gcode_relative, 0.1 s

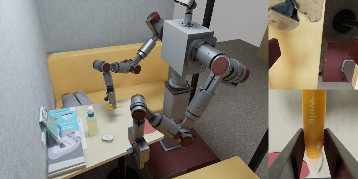R 466 -41 86, -10 11 -99, -22 -97 -9, 21. L 473 435 117, 1 1 -100, 4 -100 -1, 84. Camera 698 1011 958, -28 -78 -56, -94 34 0

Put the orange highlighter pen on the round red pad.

T1 G91 G1 X-20.3 Y14.4 Z-0.1 A0.8 B-0.1 C-0.2 S6.8
